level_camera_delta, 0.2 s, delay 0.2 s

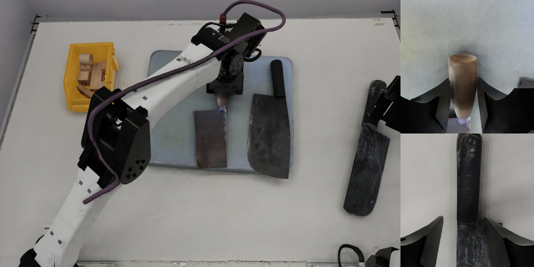R 417 665 364, 11 70 70, 90 22 -37, 56. L 42 683 454, 1 88 48, 100 2 -6, 35. Camera 736, -2 90 43, 100 3 0

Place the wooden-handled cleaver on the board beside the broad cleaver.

R500500500500500500501 L532496503506510493465
